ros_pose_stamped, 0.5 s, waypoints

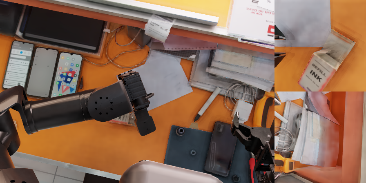R 355 -224 184, 79 13 -60, 15 -99 -1, 107. L 369 153 29, 20 26 -95, -61 79 9, 24. Camera 151 53 1072, 20 5 -98, 24 -97 0
right_pose: {position: {x: 0.3546, y: -0.2239, z: 0.1843}, orientation: {x: -0.892, y: -0.066, z: -0.445, w: 0.039}}
right_gripper: {position: 0.1074}
left_pose: {position: {x: 0.3691, y: 0.1533, z: 0.0291}, orientation: {x: -0.310, y: 0.936, z: 0.092, w: 0.137}}
left_gripper: {position: 0.0237}

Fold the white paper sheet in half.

left_pose: {position: {x: 0.3694, y: 0.1509, z: 0.0196}, orientation: {x: -0.310, y: 0.937, z: 0.089, w: 0.132}}
left_gripper: {position: 0.0222}
